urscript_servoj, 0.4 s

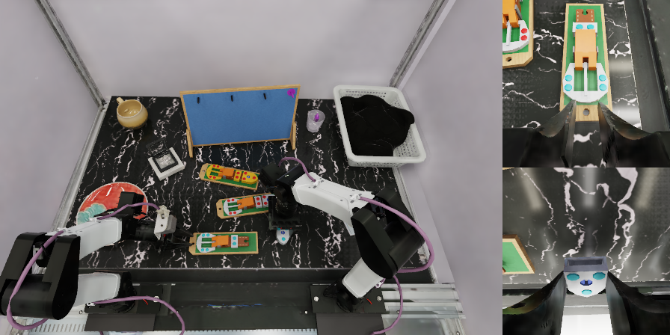R joints 38 95 58 -53 0 37, 180 -135 48, 0 0 -100, 2 -100 0, 38. L joints -4 76 19 -19 71 74, 158 144 49, 1 -95 -32, -100 -2 1, 22. Camera -124 -21 889, 54 -2 -84, 0 -100 2
servoj([0.6685, 1.6602, 1.0175, -0.9327, -0.0050, 0.6545]) # right
rq_move(140) # right
servoj([-0.0708, 1.3267, 0.3292, -0.3269, 1.2365, 1.2880]) # left
rq_move(190) # left

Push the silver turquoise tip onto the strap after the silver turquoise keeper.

servoj([0.8292, 1.7142, 1.0967, -0.9608, -0.0003, -0.0210]) # right
rq_move(176) # right
rq_move(188) # left
